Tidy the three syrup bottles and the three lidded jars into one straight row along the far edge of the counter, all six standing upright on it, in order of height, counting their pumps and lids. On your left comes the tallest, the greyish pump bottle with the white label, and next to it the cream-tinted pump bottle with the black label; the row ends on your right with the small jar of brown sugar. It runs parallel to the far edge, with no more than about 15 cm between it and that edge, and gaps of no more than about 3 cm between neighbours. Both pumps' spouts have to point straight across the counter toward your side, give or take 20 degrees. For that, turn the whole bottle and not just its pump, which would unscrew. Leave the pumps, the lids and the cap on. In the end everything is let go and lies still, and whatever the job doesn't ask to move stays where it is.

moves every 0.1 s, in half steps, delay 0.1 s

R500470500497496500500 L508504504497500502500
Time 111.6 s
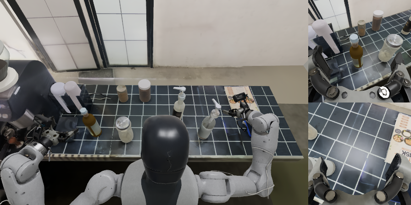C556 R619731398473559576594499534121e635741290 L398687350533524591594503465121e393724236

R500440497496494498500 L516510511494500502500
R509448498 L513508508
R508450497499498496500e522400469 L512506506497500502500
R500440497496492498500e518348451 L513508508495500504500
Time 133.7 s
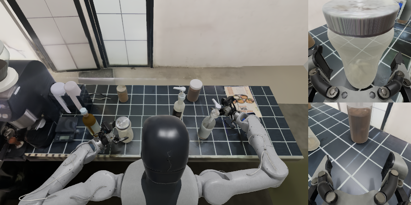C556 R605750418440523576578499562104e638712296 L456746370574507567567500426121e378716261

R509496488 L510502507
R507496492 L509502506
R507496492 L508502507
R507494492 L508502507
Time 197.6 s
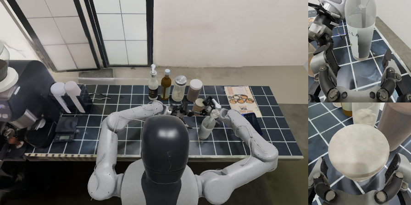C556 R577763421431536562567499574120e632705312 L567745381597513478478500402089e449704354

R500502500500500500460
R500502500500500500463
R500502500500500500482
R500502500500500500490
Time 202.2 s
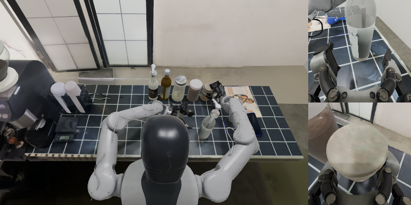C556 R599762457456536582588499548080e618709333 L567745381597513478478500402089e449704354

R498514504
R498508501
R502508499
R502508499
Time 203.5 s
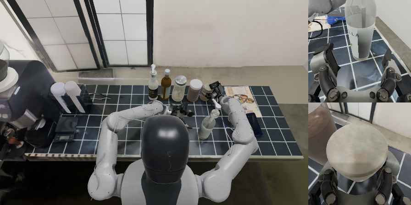C556 R599764457456536582588499547082e617710334 L567745381597513478478500402095e449704354

R500500500500500500507 L500500500500500500520
hold
hold
hold
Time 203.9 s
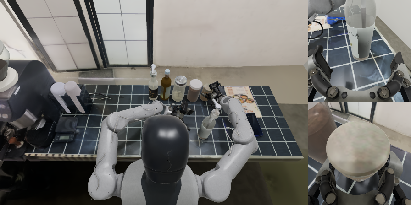C556 R599764457456537582588499547090e618709333 L567745381597513478478500403120e450704354

hold
R513492478 L522500493
R526486455 L545502486
R540478443 L559502478
R538476441 L559504478
R535476446 L554504482
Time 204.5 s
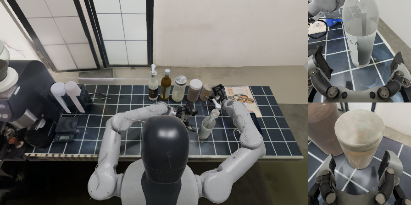C556 R604762448456537582588499548090e624706325 L576745379597514478478500402120e456705354

R529478456 L545504486
R524482465 L536502491
R514488482 L521502494
R511490484 L516502495e507518500
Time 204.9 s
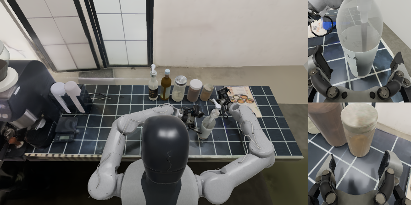C556 R609759440456537582588499547090e630705316 L584745376597514478478500403120e462708353

R508490481 L518502497e507520500
R511490482 L521498494
R509490486 L516500495
R507492490 L512502496
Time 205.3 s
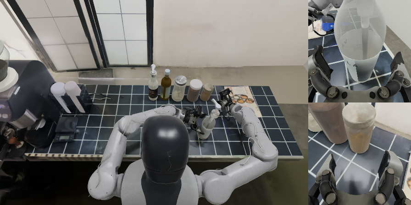C556 R611758436456537582588499547090e632705312 L588746375597514478478500403120e464710352

R506494491 L510502497
R506494491 L510500497
R506494491 L510500497
R506494491 L509500498
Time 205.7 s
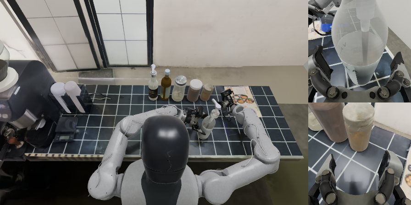C556 R612757435457537582588499547090e633705310 L590746375597514478478500403120e466711352

R502496493 L506502498e498516501
R499498496 Le496514501
hold
hold
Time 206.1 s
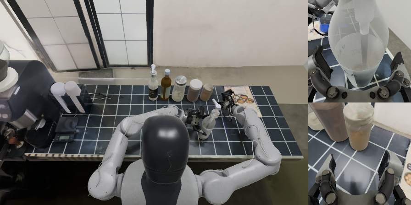C556 R613757433456537582588499547090e634705308 L591746374596514478477500403120e467712352

hold
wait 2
L500500500499500498460
L500500500499500498460
L500500500500500500461
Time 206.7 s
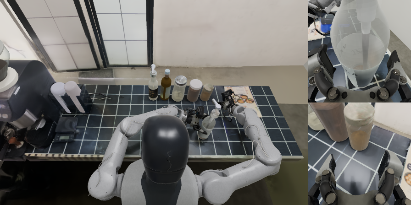C556 R613757433456537582588499547090e634705308 L591746374597513478478500402098e467713352

L500500500500500500480
L500500500500500500489
L500500500500500500489
L500500500500500500489
L500488500
L500476500
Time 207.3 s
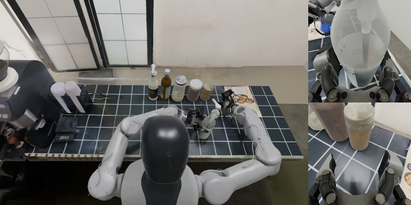C556 R613757433456537582588499547090e634705308 L591746374597513478478500402080e466712352

L500458500
L503444500
L504456499
L502478499
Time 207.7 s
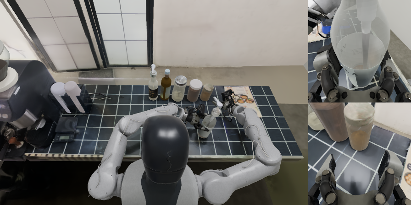C556 R613757433456537582588499547090e634705308 L590741374596515478478500402080e465709352

L502488499
L503488500
L503488500
L503488500
L503490500
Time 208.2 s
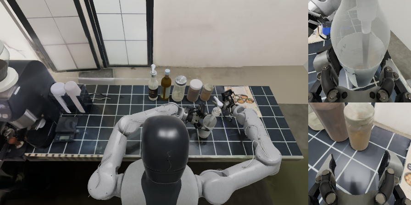C556 R613757433456537582588499547090e634705308 L591740374596514478478500403080e465709352

L501492502
L501496502
hold
hold
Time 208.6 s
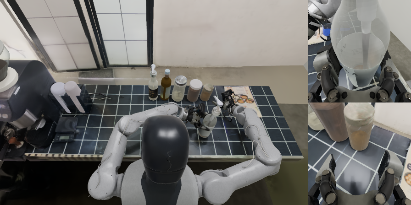C556 R613757433456537582588499547090e634705308 L591739375597513478478500402080e464708352

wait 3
L475496514500484500490
L449494526500468500490
L432494529501464502490
L432496523500464503490
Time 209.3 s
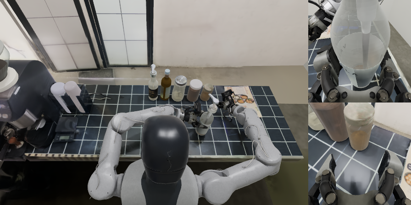C556 R613757433456537582588499547090e634705308 L584738379599513495495500400080e455705353

L434498522498464501490
L434498525500464500490
L432498523498466501490
L432498523500466503490
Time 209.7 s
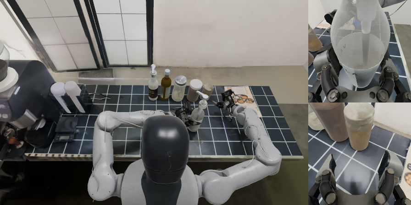C556 R613757433456537582588499547090e634705308 L571736386596513523523500403080e439700353

L435502526501464502490e446504491
L436504525500464500490e451512492
L437506522500464500490
L437504522500464500490
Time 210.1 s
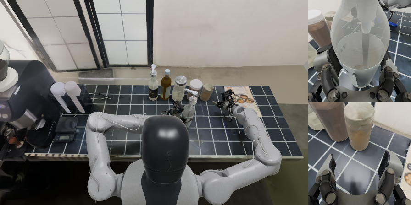C556 R613757433456537582588499547090e634705308 L557736393586513550550500413080e429700351

L440508523500464500490
L440510523500464500490
L467508510500482500490
L475510506500486500490
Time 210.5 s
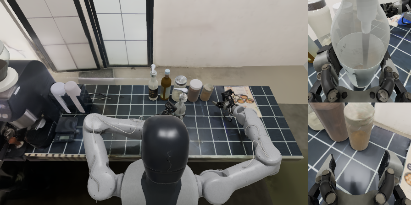C556 R613757433456537582588499547090e634705308 L544738399570514570571500430080e425702350

L465512514502478499490
L467516512500480500490
L482510503500490500490
L490510503502494499490
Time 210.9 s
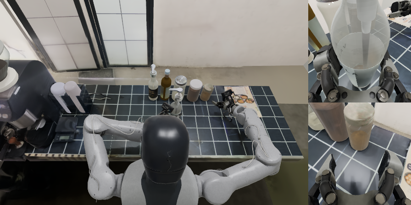C556 R613757433456537582588499547090e634705308 L538741401559514579580500440080e424706351

L490516503502494499490
L491520502
L494516502500496500490e507496502
L494512502e508492501
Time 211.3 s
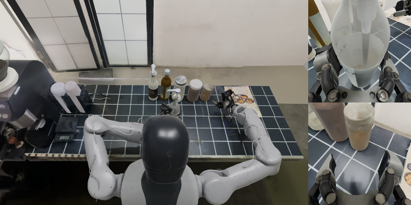C556 R613757433456537582588499547090e634705308 L536744402556514582582499443080e424709351

L496508501
L494508502503498500490
L494508502
L496512501501496502490
